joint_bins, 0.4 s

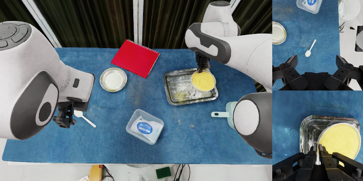R joints -5 48 10 -80 -12 111 36, 660 -238 65, -27 -8 -96, -91 -30 28, 5. L joints -1 -40 -1 -153 -1 112 46, 330 237 313, -2 -1 -100, -100 4 2, 85. Camera 181 35 842, 39 4 -92, 10 -100 0

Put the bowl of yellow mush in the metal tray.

128 128 128 129 128 128 128 0 128 128 128 128 128 128 128 255
